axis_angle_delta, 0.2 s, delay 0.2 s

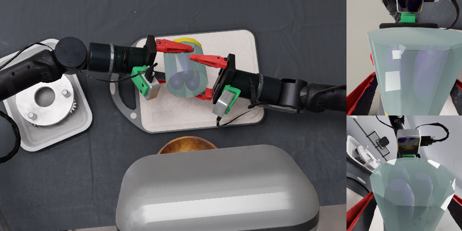R 395 -27 150, 29 94 16, 44 -28 85, 86. L 417 -9 146, -11 -95 -29, -43 31 -85, 85. Camera 154 39 1038, 17 -2 -99, -12 -99 0

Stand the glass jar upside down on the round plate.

right position: 0.0 0.0 -0.1; rotation: -0.86 0.46 0.24 0.4; gripper: 9.1
left position: 0.0 0.0 -0.1; rotation: -0.24 0.55 0.80 0.2; gripper: 6.0
